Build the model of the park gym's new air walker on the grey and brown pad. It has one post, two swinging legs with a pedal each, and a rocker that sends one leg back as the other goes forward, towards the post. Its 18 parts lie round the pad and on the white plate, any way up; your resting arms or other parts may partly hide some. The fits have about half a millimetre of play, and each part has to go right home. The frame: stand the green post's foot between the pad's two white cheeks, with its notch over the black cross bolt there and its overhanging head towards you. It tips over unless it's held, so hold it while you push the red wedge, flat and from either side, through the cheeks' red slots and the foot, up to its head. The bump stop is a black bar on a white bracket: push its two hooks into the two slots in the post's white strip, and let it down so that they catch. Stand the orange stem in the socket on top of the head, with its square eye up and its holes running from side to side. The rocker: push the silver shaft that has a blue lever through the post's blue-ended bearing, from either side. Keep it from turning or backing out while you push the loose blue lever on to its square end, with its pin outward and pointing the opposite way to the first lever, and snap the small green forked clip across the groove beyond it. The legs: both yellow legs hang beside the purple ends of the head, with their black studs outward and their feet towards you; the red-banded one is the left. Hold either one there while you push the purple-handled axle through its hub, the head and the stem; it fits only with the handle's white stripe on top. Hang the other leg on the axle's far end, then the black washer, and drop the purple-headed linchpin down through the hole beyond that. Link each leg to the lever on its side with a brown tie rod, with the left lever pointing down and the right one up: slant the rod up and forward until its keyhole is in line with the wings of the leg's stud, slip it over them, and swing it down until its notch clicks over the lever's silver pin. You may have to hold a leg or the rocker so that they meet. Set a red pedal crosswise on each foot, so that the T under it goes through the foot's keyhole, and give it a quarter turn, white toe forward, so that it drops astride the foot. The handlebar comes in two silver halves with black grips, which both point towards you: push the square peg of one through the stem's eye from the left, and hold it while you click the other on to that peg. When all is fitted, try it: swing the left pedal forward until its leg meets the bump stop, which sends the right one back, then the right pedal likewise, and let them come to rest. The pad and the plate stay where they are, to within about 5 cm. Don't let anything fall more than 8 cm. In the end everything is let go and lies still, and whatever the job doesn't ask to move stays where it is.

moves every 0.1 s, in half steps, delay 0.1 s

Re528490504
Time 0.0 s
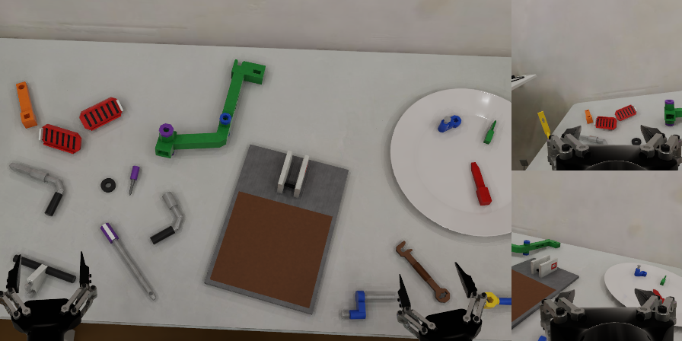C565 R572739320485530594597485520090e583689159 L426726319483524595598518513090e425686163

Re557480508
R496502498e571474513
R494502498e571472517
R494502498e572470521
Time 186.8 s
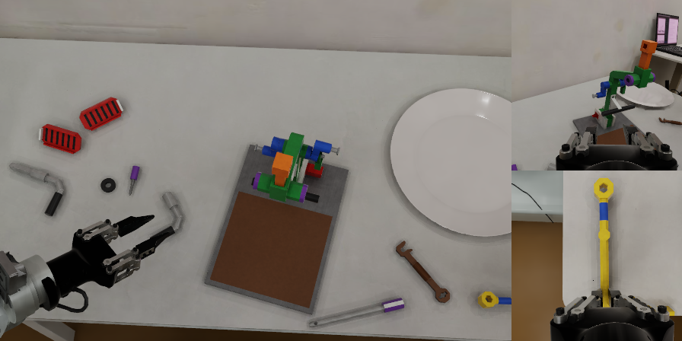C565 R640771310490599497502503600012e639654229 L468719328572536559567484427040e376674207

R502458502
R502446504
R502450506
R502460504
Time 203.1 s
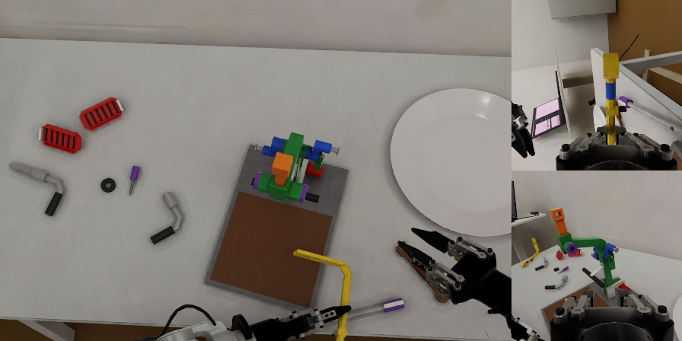C565 R559718325431536563571517568033e643630213 L543753305590527535470595505012e400695258

L486510505e508448588
L488508505e514448589
L490506505e522446589
L488508505e526446584
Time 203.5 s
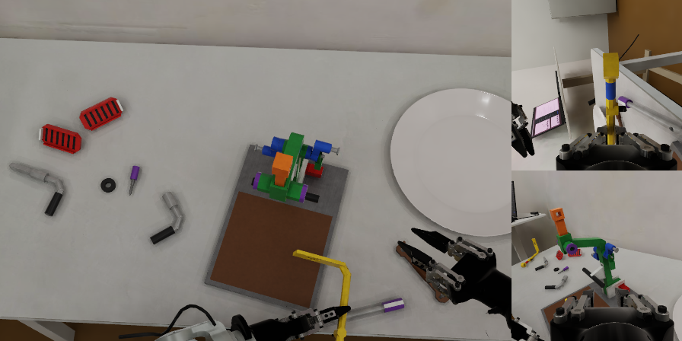C565 R559718325431536563571517568033e643630213 L543753305590527535470595505012e401688271

L488508505e531446582
L488508507e537444582
L488508507e537448572
L487508509
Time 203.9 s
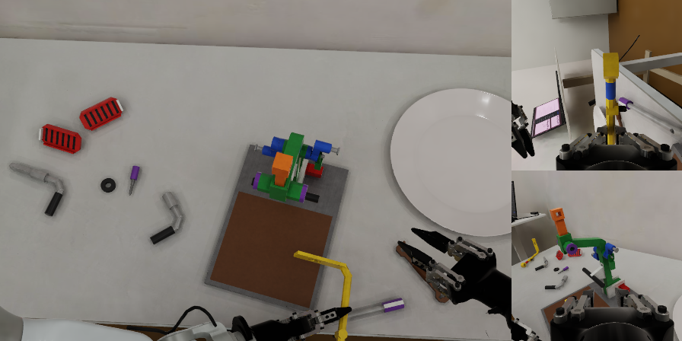C565 R559718325431536563571517568033e643630213 L543753305590527535470595504012e406681282

L487506509
L489504509
L494502504
hold
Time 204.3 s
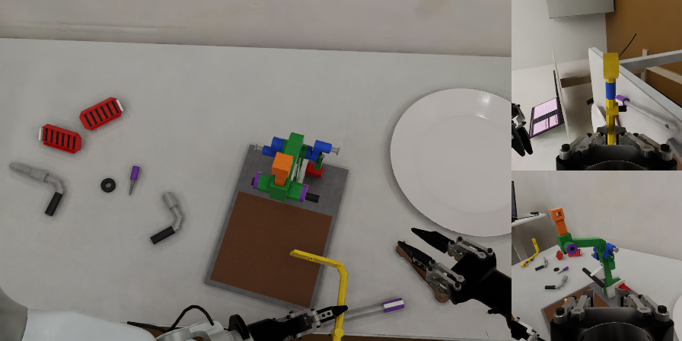C565 R559718325431536563571517568033e643630213 L542754305589528535469595505012e408678286

hold
hold
hold
L499498508496496496490
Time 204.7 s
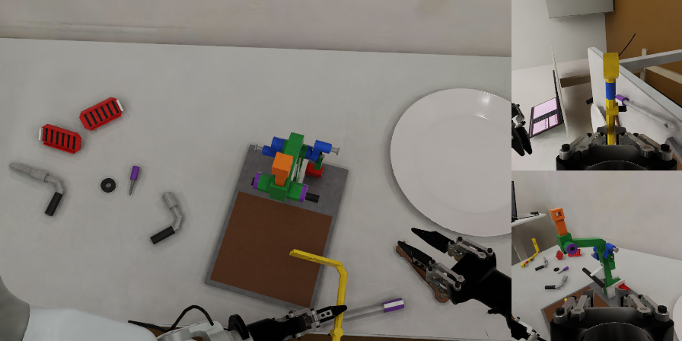C565 R559718325431536563571517568033e643630213 L542754306589528535468595505012e408677287

L497494514489492491490
L493492522483486487490
L490494529479480485490
L492490533477478481490e481532457
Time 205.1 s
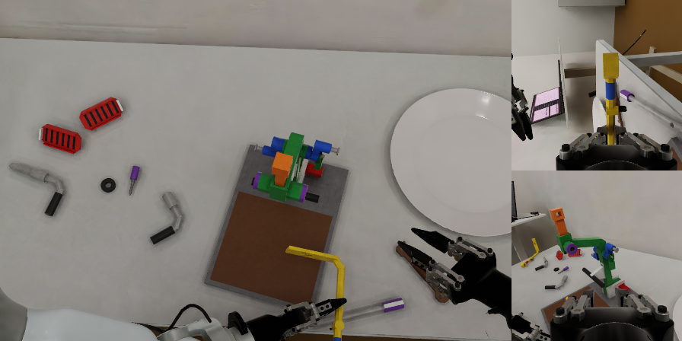C565 R559718325431536563571517568033e643630213 L541753309588525539476597494012e407679285

L490490533477478479490e483532455
L486492537477476479490
L490490535477478479490
L492490531477478479490
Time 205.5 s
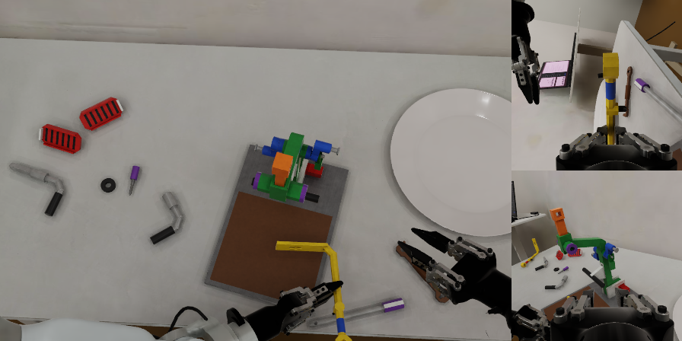C565 R559718325431536563571517568033e643630213 L540750315585520549492597475012e405685278

L490490531477478481490
L490492529477478481490
L492486529477478479490
L494488524476478478490
